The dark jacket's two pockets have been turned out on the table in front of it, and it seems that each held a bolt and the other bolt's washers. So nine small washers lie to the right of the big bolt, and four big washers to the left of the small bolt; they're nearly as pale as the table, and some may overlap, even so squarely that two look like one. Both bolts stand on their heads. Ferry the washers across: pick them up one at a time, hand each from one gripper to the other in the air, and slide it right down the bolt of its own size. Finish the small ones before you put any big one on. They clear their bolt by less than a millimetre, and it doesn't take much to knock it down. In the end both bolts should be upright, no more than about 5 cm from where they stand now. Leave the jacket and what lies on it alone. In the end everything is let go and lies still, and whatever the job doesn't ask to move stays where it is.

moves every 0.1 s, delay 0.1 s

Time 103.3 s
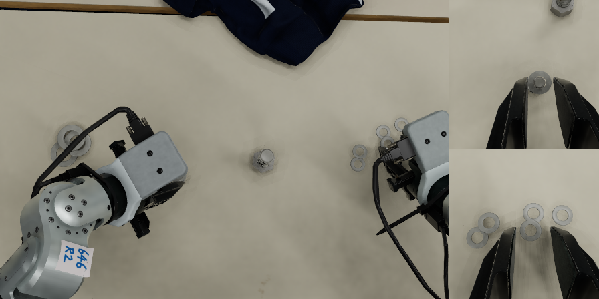C583 R554671274471575559590501543026e575632206 L484659263553580528550497413018e439632217

hold
hold
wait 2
R499502500 L500502500
R499504499 L500505500
R499506500 L500509500
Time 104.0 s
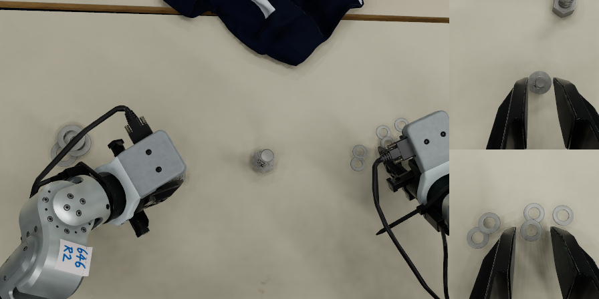C583 R553671274471575559590501543026e575632206 L484660263553580529550498413018e439633217

R500506499 L500513499
R501507498 L501515499
R501506498 L501516499
R501505498 L501514499
R501504498 L502513499
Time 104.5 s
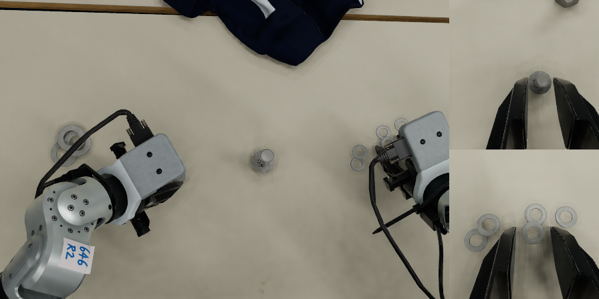C583 R553673274471575560590501543026e575633206 L483665263553580528550497413018e439634215

R501503498 L502510499
R501502498 L502508499
R501502498499500500474 L502505499500500500514
R501502498499500500474 L502504498500500500508
R501502498499500500483 L502503498500501500505
